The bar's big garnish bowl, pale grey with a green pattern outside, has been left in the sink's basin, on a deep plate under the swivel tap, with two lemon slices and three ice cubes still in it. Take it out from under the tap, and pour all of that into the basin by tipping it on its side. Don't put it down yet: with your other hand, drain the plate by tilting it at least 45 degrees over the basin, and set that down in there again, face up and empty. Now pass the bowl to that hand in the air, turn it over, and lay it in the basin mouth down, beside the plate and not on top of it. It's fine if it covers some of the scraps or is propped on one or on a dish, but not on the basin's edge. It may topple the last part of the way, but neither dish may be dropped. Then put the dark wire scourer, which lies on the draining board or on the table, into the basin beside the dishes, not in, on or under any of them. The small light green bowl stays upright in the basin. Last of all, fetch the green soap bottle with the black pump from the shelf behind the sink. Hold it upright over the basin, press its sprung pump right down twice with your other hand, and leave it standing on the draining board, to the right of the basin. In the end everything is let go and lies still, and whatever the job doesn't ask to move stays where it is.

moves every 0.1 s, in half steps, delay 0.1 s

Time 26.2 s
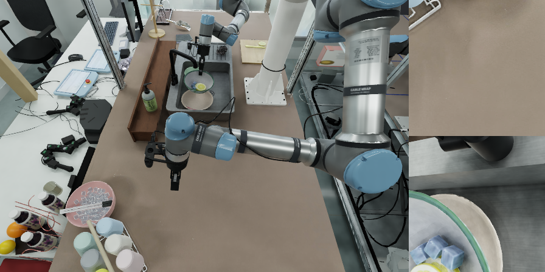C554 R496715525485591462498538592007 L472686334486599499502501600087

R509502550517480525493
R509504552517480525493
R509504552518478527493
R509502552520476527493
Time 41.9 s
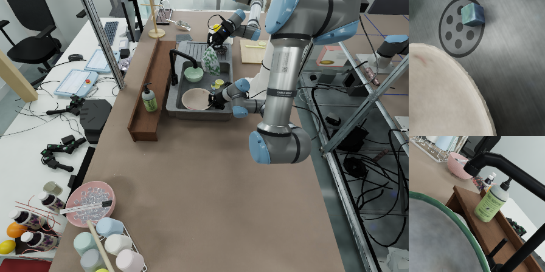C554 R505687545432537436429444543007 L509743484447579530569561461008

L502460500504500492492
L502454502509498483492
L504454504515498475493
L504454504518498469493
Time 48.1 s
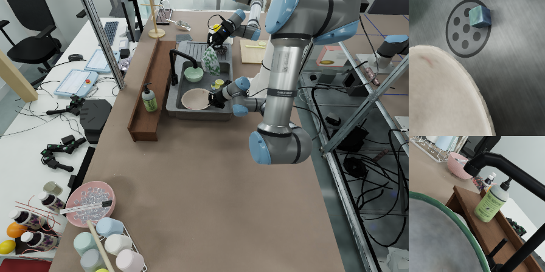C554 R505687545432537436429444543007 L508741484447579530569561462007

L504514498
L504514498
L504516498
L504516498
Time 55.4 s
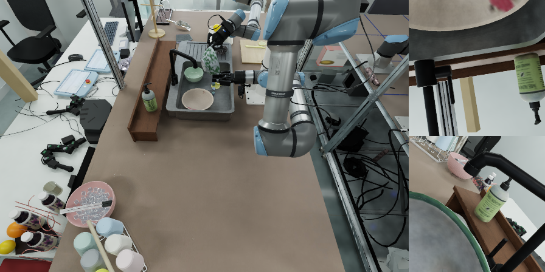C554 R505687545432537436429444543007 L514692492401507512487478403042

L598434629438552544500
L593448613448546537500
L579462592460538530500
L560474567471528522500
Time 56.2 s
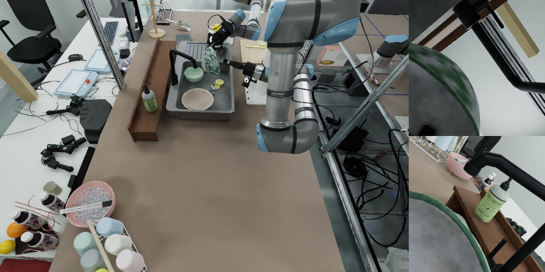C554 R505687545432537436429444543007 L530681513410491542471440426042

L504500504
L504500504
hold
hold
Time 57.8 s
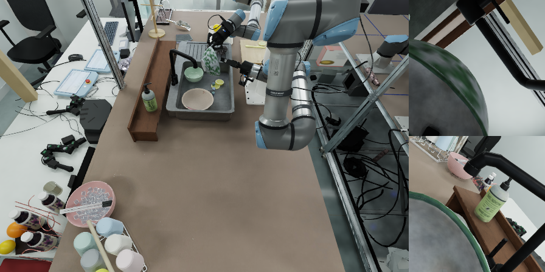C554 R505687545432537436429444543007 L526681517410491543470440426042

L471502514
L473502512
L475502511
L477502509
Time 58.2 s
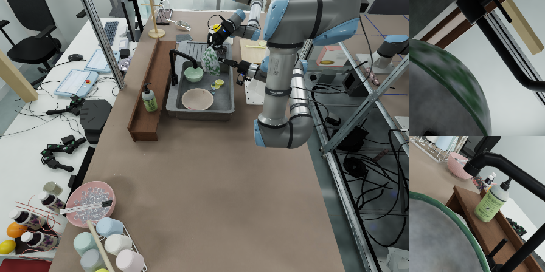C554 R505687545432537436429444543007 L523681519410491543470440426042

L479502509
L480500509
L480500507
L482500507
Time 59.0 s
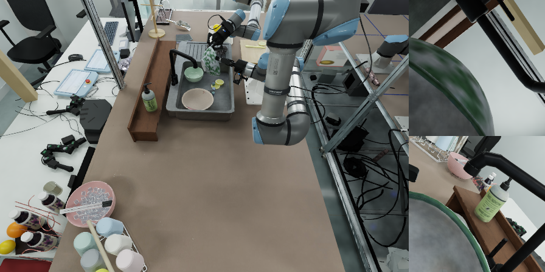C554 R505687545432537436429444543007 L519681521410491543470440426042

L488502503
L490500503
L490500503
L490500503
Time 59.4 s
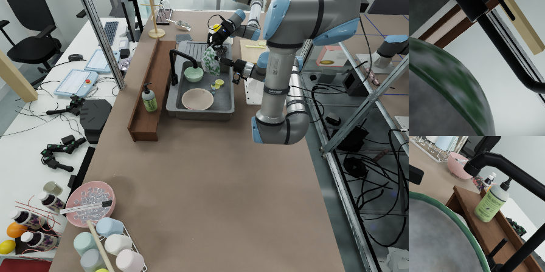C554 R505687545432537436429444543007 L518681521410491543470440426042

L490502503
L490502503
L490502503
L490502503
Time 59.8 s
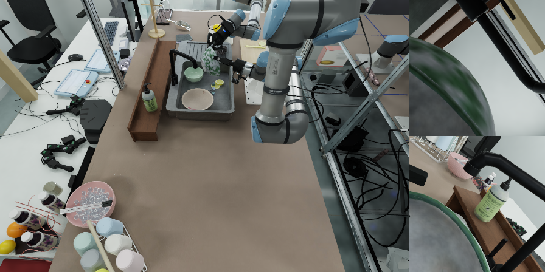C554 R505687545432537436429444543007 L517681522410491543470440426042

L490500503
L490500503
L492500502498500500460
L494502500498500500460
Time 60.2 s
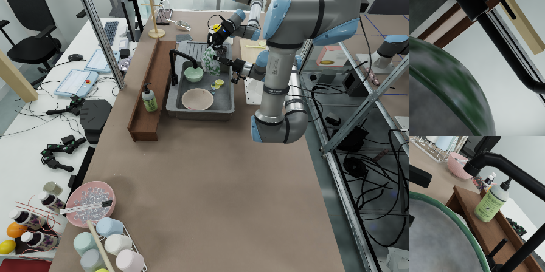C554 R505687545432537436429444543007 L516681522410491543470440426042

L496502500498500500460
hold
L498502500500500500467
L498502500500500500482
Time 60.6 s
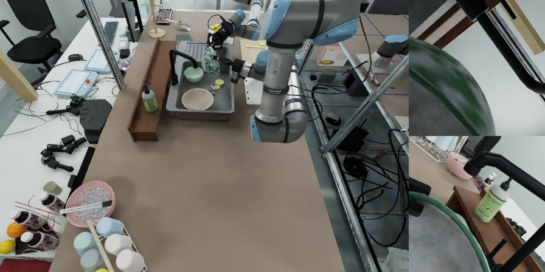C554 R505687545432537436429444543007 L516681522410492543470439426013

L498500498500498500491
L498500498500498500491
L498500498500498500491
hold
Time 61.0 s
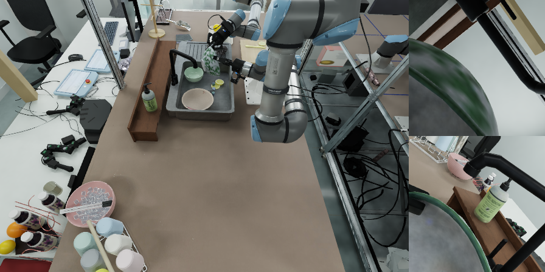C554 R505687545432537436429444543007 L515681522410492543470439427009

hold
hold
hold
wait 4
R500502502502500500528
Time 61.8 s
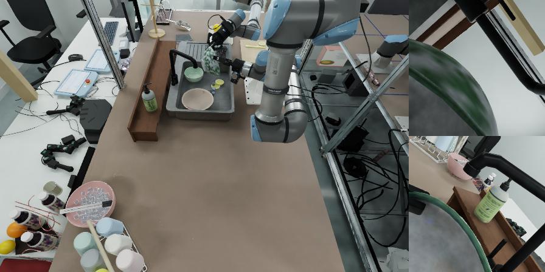C554 R505687545432537436429444543007 L515681522410492543471439426009

R500502502502500500528
R500500502500500500528
R500500504500500500528
R509496510500500500524
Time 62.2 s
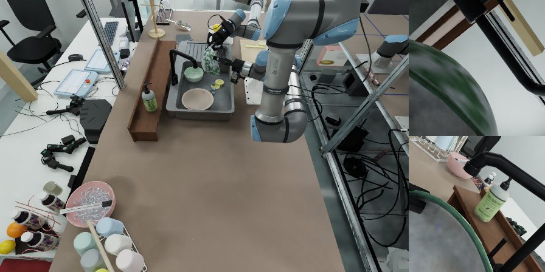C554 R505687546432537437429444543026 L515681522410492542471439426009

R515490513500500500509
R521486519
R527482522
R530482526
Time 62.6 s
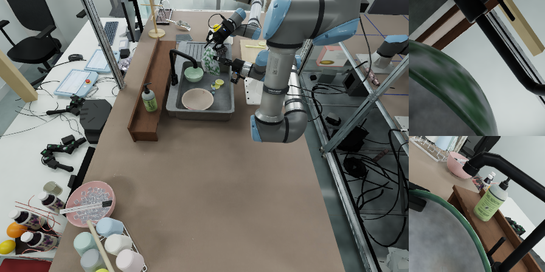C554 R507686548432537437429444543035 L515681522410492543471439426009

R528478526
R526476527
R520472527
R515466525
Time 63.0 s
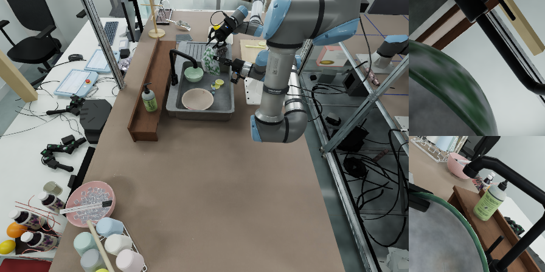C554 R510684551432537437429444543035 L515681522410492543471439426009

R511464525
R507462524
R505460524
R503460524
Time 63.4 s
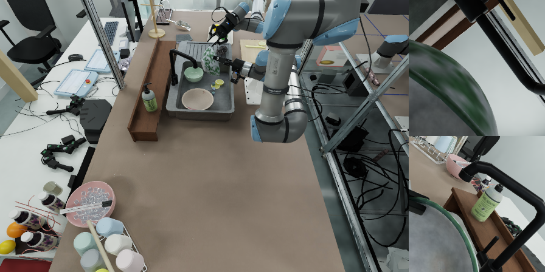C554 R511680554432537437429444543035 L515681522410492543471439426009

R504458526
R504458526
R504458526
R503460524
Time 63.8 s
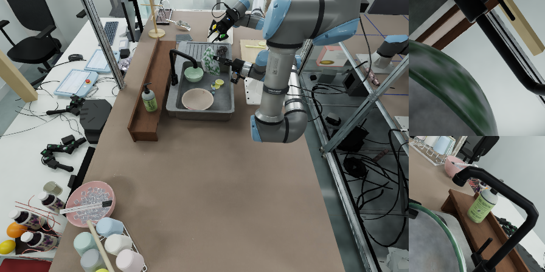C554 R511674557432537437429444543035 L515681522410492543471439426009

R503470518
R503480512
R500488506
R500494502
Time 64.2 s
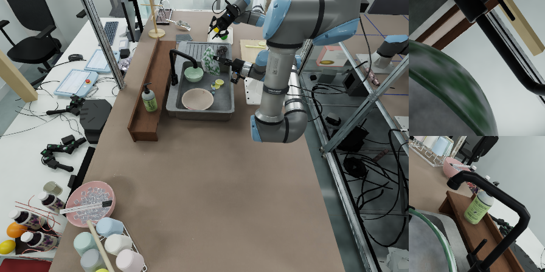C554 R512671559432537437429444543035 L515681522410492543471439426009

hold
hold
hold
hold
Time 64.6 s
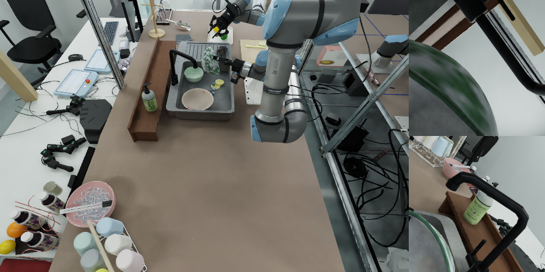C554 R512670560432537437429444543035 L515681522410492543471439426009

hold
R500506498
R500516498506498498500
R502532500512496493500
R502550502521496487500
R504572508531494478500
R507590518538496472500
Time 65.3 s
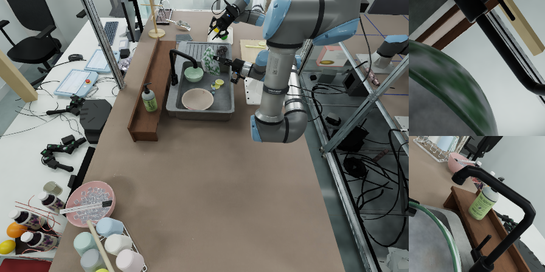C554 R512673559434542437427444540035 L515681522410492543471439426009

R510604529544496463500
R515618547550500457500
R520626569553504449500
R529628588557508445500
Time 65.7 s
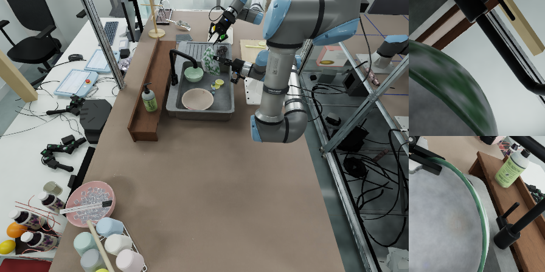C554 R513688563444564447418450528035 L515681522410492543471439426009

R536624610557514439500
R547614627556520437500
R556600641556526435500
R565584648554530433500
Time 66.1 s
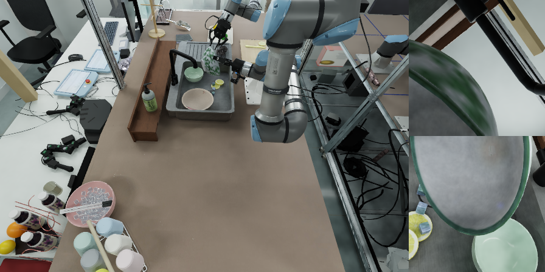C554 R517703576461586468409466523035 L515681522410492543471439426009

R573566650550534435500
R577548646546538437500
R578530636543538443500
R575516622537538450500
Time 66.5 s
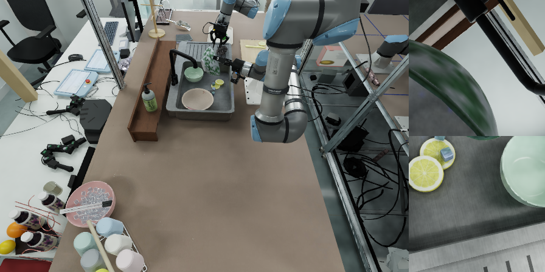C554 R526711594483598492406486531035 L515681522410492543471439426009

R570506604532534456500
R559500583524530465500
R543496558517522475500
R528496536511514483500
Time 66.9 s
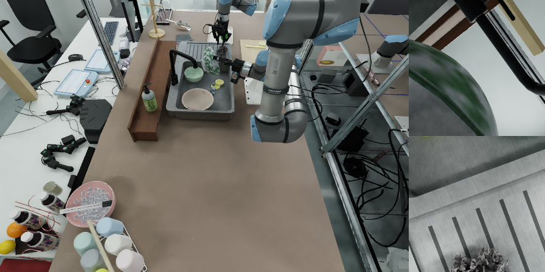C554 R534712606500600506409498542035 L515681522410492543471439426009

R517496521506508492500
R509498510504504496500
R504498504
hold
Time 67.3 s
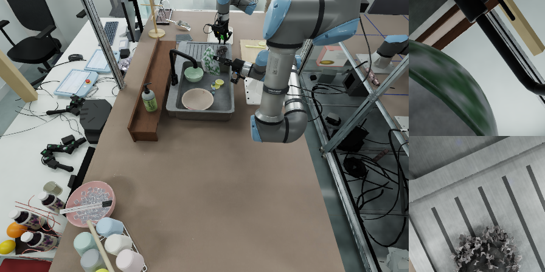C554 R536712608504600508411500545035 L515681522410492543471439426009

hold
hold
hold
L508502508493510512491
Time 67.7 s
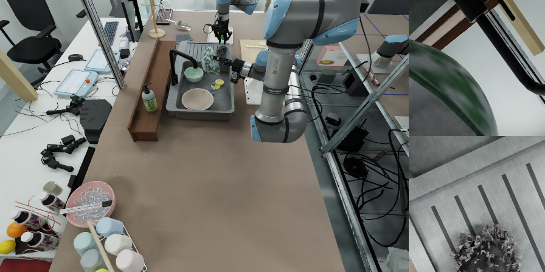C554 R536712608504600509411500546035 L515681522410492543471439426009

L519504513487518525491
L525506521480528537491
L529508522477532545491
L531508522475534550491
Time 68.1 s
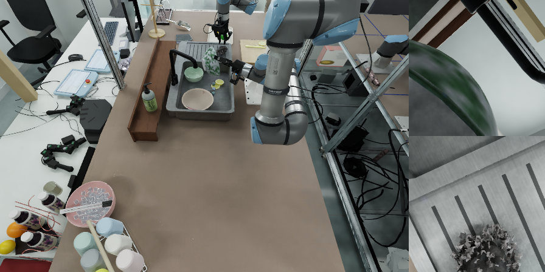C554 R536712608504600509411500546035 L518682524415485551471432432009

L533510522473536552491
L533512522473536552491
L533516522473538552491
L533520522473538552491
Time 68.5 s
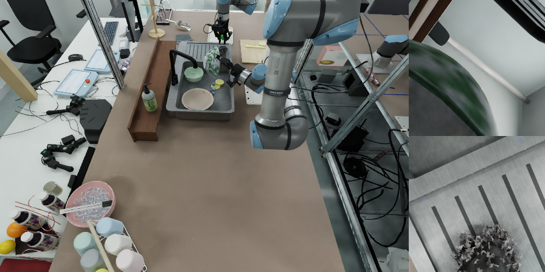C554 R536711608504600509411500546035 L521683527426476563477421443009

L533524522473538552491
L533528520473536552491
L533530520473536552491
L531532518473536552491
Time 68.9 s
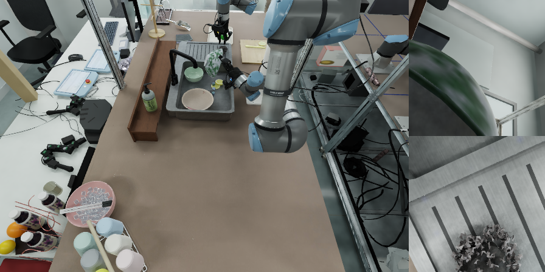C554 R536712608504600509411500546035 L525685530443470577487412455009

L531534516473536552491
L529536516475536550491
L527538514475534550491
L525542513477534547491
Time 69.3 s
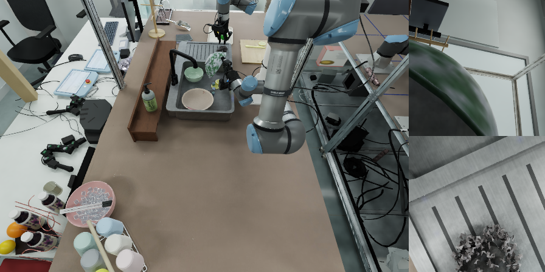C554 R536712608504600509411500546035 L530690532465469588502405468009

L523542513477532545491
L521544511477532545491
L519544511476532543491
L517546509476530543491
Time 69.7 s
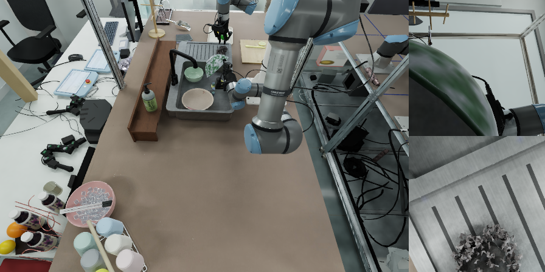C554 R536712608504600509411500546035 L533695534483473595516404476009

L515546509478530543491
L513546509478528541491
L510548507478528541491
L508548508480528539491
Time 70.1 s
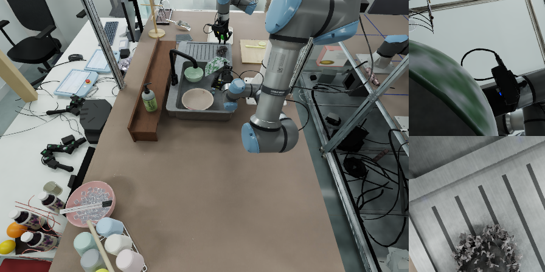C554 R536712608504600509411500546035 L535701535499481598531407482009

L508548506480528539491
L506548504480526537491
L506546504482524535491
L502538502486520529491
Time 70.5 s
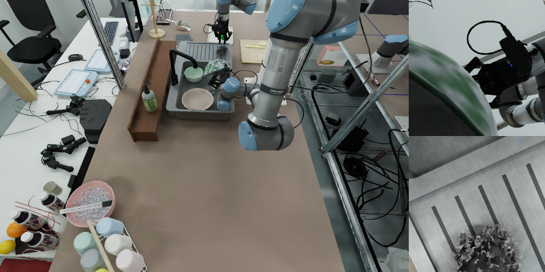C554 R536712608504600509411500546035 L536706536511489599542410485009

L502534502487518525491
L500532502489516523491
L500530502489514521491
L500530502489514521491
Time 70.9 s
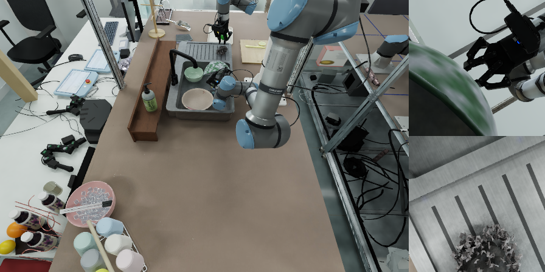C554 R536712608504600509411500546035 L537711536521497598551415486009

L500526502491512517491
L500524502493510514491
L498520502495508510491
L498520502497506510491
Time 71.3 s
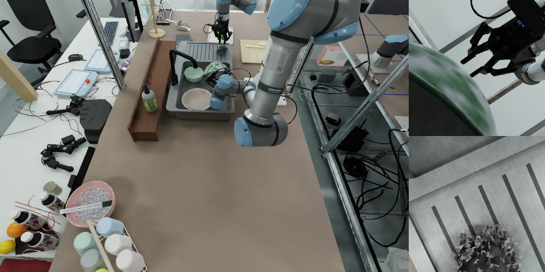C554 R536712608504600509411500546035 L537714536526502597556418487009

L498518500496504508491
L498516500496504508491
L498516500496504506491
L496512500498502504491
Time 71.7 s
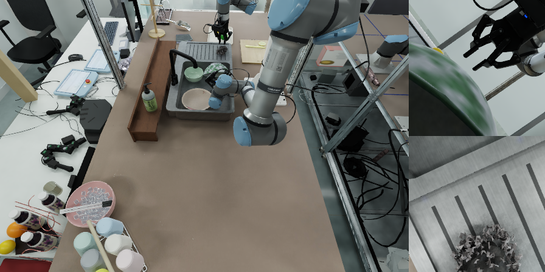C554 R536712608504600509411500546035 L538716536528505596558420487009

L496510500
L496510500
L496508502
L496508502
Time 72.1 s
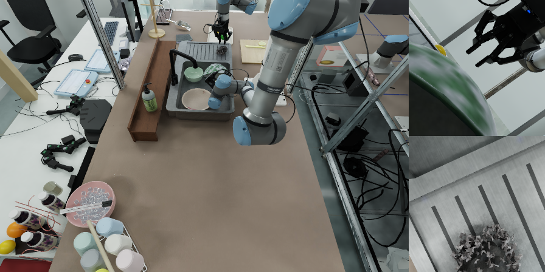C554 R536712608504600509411500546035 L537718536528505596559420487009

L498506502
L498506502
L498504502
L498506502
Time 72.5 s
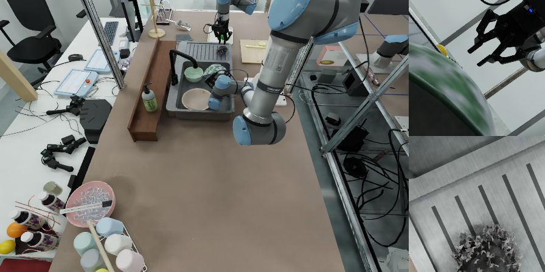C554 R536712608504600509411500546035 L537719536528505596559420487009

L500506502
L500508502
L500508500
L500510500
